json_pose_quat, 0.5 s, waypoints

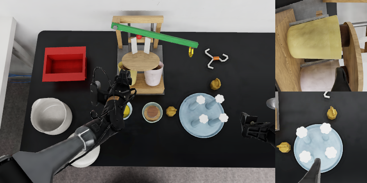R 228 -323 327, 54 -7 -84, -12 -99 0, 85. L 395 27 188, 80 -18 -57, 56 -13 82, 39. Camera 149 -6 859, 28 -1 -96, -2 -100 0
{"right": {"position": [0.228, -0.323, 0.327], "rotation": [0.018, 0.957, -0.060, 0.284], "gripper": 0.085}, "left": {"position": [0.395, 0.027, 0.188], "rotation": [0.359, 0.696, 0.551, 0.289], "gripper": 0.039}}

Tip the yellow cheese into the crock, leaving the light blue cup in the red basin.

{"left": {"position": [0.342, 0.031, 0.176], "rotation": [0.239, 0.801, 0.398, 0.379], "gripper": 0.082}}
